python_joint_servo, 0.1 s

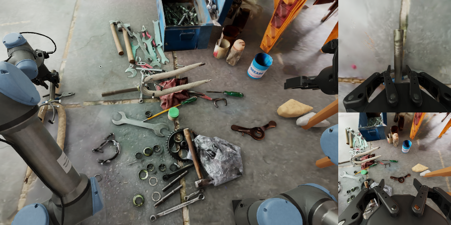R joints -73 -53 -113 -76 82 16, 370 -447 389, 48 0 -88, -1 -100 -1, 87. L joints -62 -124 -91 -55 90 18, 643 574 6, 0 0 -100, 16 -99 0, 48. Camera 12 -6 880, 47 -4 -88, -2 -100 4
right.servo_j([-1.272, -0.934, -1.972, -1.330, 1.439, 0.271])
right.gripper.move(0.087)
left.servo_j([-1.090, -2.157, -1.588, -0.963, 1.571, 0.312])
left.gripper.move(0.048)

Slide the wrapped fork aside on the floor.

left.servo_j([-1.090, -2.161, -1.591, -0.957, 1.571, 0.311])
